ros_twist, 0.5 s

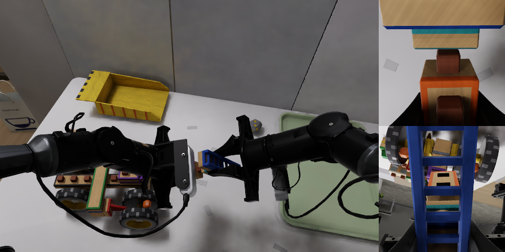R 278 6 200, -5 80 -60, -95 -23 -23, 31. L 272 63 156, 36 -55 -76, -93 -27 -25, 31. Camera -20 -9 693, 61 14 -78, 22 -97 0

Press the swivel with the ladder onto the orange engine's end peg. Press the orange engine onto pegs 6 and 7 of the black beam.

right_twist: {linear: {x: 0.002, y: 0.007, z: -0.008}, angular: {x: 0.00, y: 0.00, z: 0.00}}
right_gripper: {position: 0.000}
left_twist: {linear: {x: 0.000, y: 0.000, z: 0.000}, angular: {x: 0.00, y: 0.00, z: 0.00}}
left_gripper: {position: 0.000}
